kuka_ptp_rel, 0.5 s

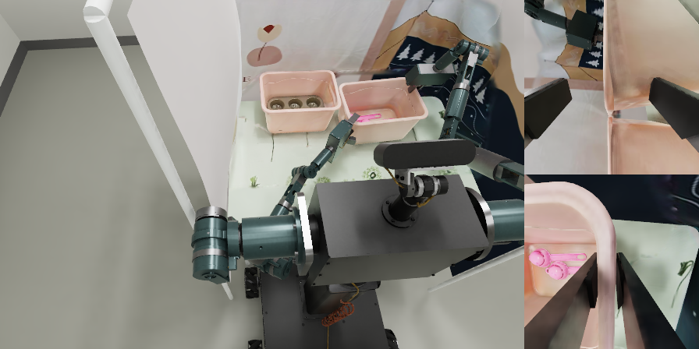R joints -39 91 117 -65 -11 99 -25, 696 -406 156, 27 11 -96, 6 -99 -10, 13. L joints -85 -113 126 -86 151 -12 -39, 524 -111 167, 72 -69 -3, -2 3 -100, 80. Camera -241 294 1157, 50 -4 -87, -7 -100 0

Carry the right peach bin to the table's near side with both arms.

R: GRIP(0.0)
L: PTP_REL {A1 0.08, A2 -0.08, A3 0.05, A4 -0.15, A5 -0.09, A6 0.15, A7 -0.06}
L: GRIP(38.6)
